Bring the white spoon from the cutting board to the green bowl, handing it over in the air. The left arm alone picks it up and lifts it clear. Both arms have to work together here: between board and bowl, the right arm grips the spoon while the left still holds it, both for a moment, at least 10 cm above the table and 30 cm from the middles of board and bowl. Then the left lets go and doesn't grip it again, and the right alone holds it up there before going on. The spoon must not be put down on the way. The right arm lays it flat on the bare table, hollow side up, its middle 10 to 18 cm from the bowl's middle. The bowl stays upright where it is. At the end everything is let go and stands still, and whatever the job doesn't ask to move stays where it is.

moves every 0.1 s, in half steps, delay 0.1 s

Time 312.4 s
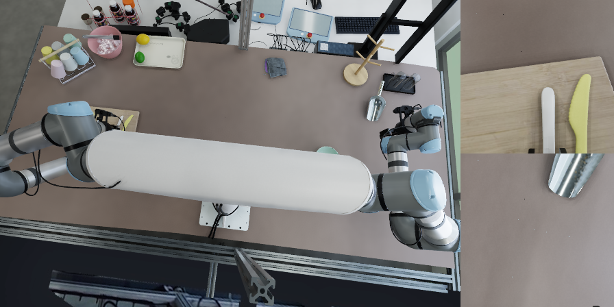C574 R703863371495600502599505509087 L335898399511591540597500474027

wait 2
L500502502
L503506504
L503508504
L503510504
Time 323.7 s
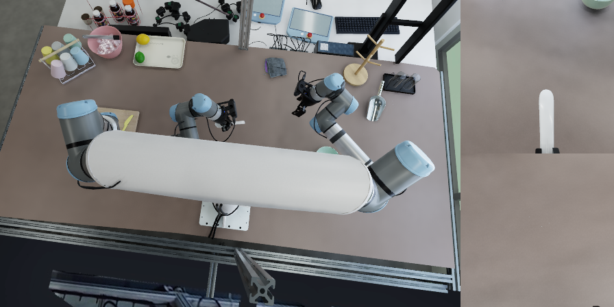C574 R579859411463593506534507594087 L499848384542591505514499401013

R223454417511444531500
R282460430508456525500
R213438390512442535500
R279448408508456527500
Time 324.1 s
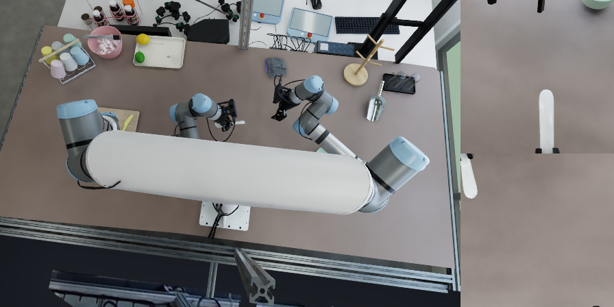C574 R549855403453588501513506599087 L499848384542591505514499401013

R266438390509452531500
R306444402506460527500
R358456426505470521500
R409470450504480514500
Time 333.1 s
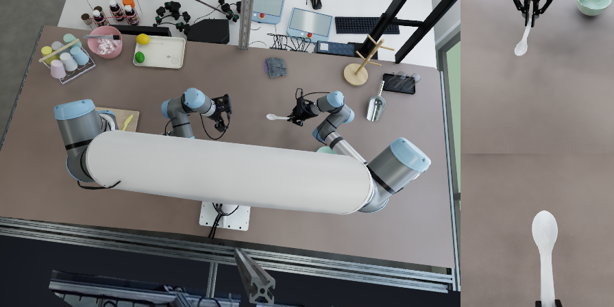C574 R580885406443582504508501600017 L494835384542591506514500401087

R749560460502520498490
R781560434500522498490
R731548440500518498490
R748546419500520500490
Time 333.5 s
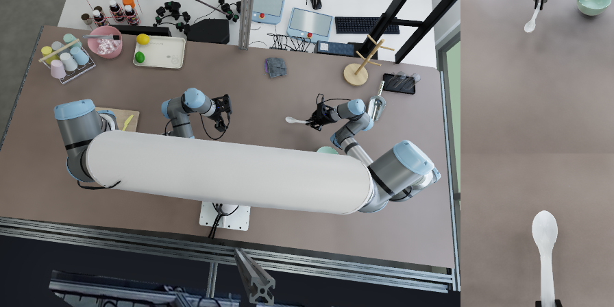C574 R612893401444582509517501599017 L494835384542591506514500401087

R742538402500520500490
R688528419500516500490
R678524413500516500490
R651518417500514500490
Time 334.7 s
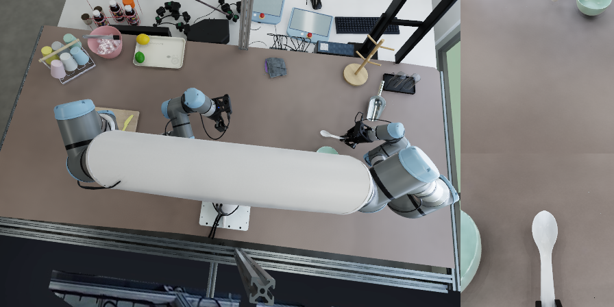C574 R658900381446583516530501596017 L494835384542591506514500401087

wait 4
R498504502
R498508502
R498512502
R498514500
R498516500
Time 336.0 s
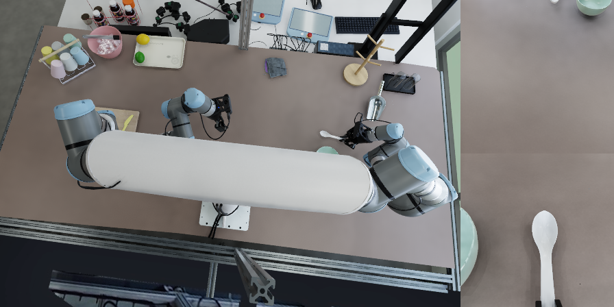C574 R658903382446583516530501595017 L494835384542591506514500401087

R500510500
R500510500
R498510500
R498510500
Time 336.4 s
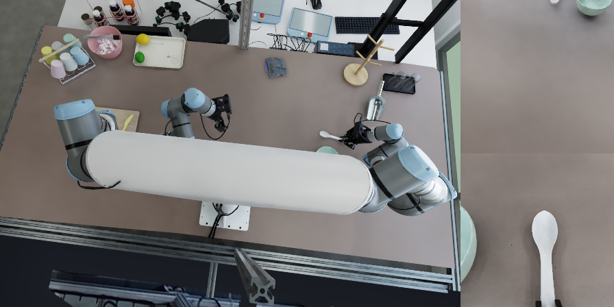C574 R658904382446583516530501595017 L494835384542591506514500401087

R498510498
R500508498
R500508498
R500508500
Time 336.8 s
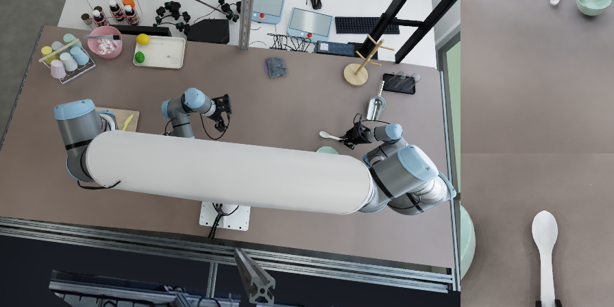C574 R658905382446583516530501595017 L494835384542591506514500401087

R500508500
R498508500
R498506500
R498504498
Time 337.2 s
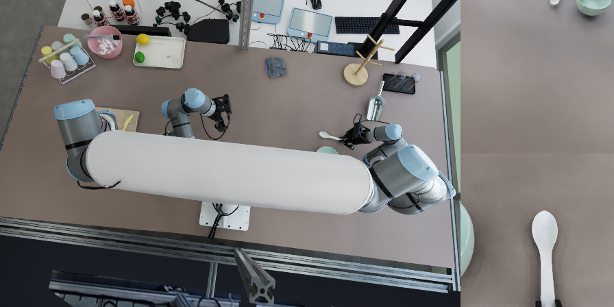C574 R658906382446583516530501595016 L494835384542591506514500401087

hold
hold
R500502500500500500540
R500500500500500500540
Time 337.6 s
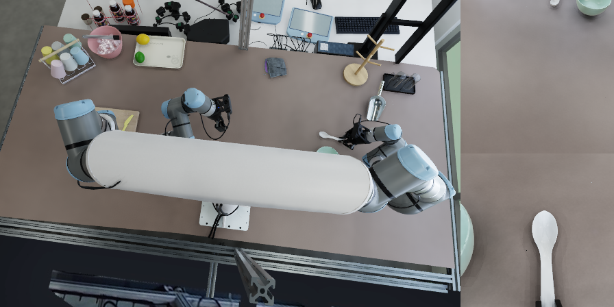C574 R658906382446583516530501595017 L494835384542591506514500401087

R500500500500500500540
R500498500500500500540
R504486499500500500540
R506474499500500500528
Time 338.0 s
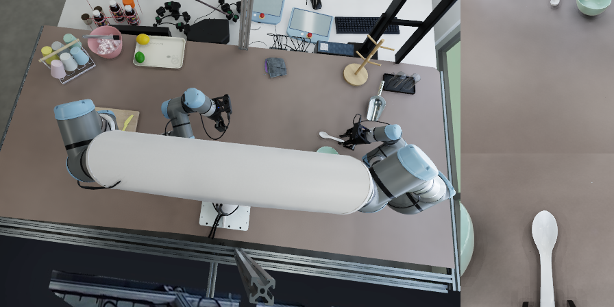C574 R658906382446583516530501595049 L494835384542591506514500401087

R510464496500500500514
R514456496500500500513
R515454495
R515452495
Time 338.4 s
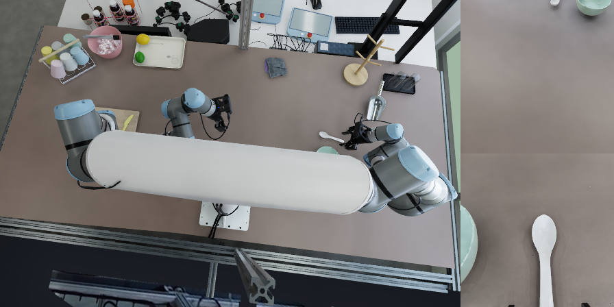C574 R658903381446583516530501595070 L494835384542591506514500401087

R515452495
R515452495
R514460496
R510470496
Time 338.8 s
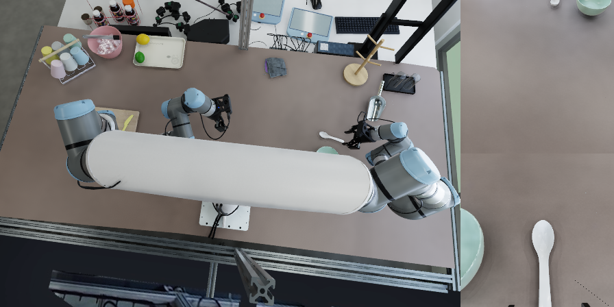C574 R660897381446583516530501595070 L494835384542591506514500401087

R506482497
R504490497
R502494498
R502496500
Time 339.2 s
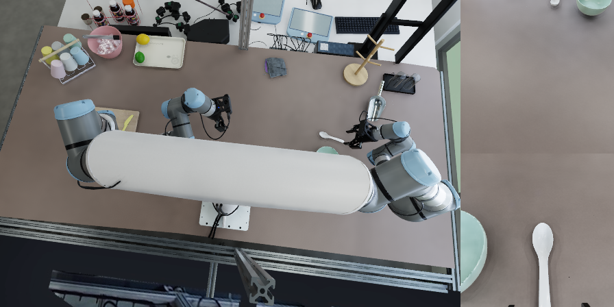C574 R661895381446583516530501595070 L494835384542591506514500401087

hold
hold
hold
hold
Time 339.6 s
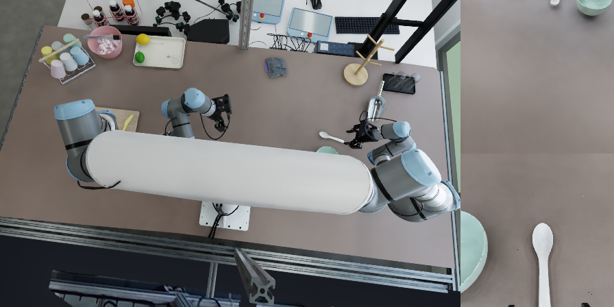C574 R661894381446583516530501595070 L494835384542591506514500401087

hold
hold
hold
hold
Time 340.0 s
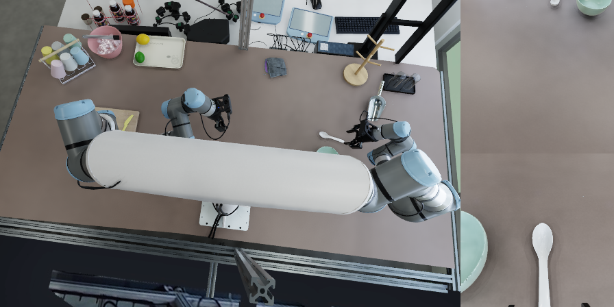C574 R661894381446583516530501595070 L494835384542591506514500401087

hold
hold
hold
hold
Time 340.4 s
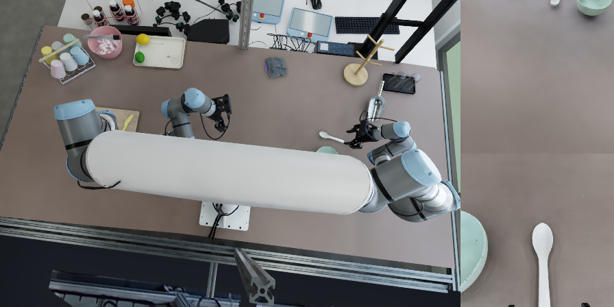C574 R661894381446583516530501595070 L494835384542591506514500401087

done
